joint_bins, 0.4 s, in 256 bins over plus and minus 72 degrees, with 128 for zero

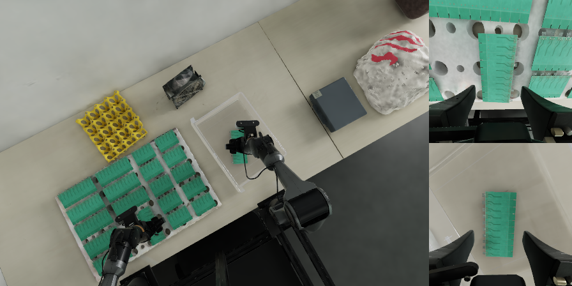R joints -4 90 -39 13 31 11, 276 -293 63, 21 9 -97, -41 -89 -17, 76. L joints -33 86 -39 -8 51 -30, 164 160 83, -10 -6 -99, 4 -100 6, 71. Camera 194 -121 1111, 13 -8 -99, -48 -88 0

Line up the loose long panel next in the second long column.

133 139 127 118 121 140 198 128 132 135 126 116 131 181
